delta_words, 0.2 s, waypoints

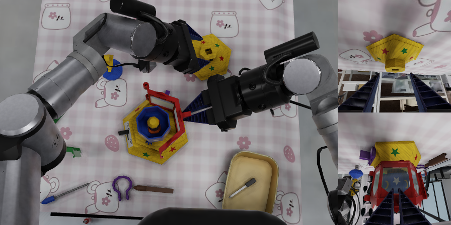R 38 855 177, -75 64 -15, 20 0 -98, 11. L 84 907 355, 59 79 17, -27 0 96, 62. Camera 968, 0 98 21, 100 0 0

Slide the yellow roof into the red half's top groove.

R close 11 L right 6 down 10 away 3 tipaway 0
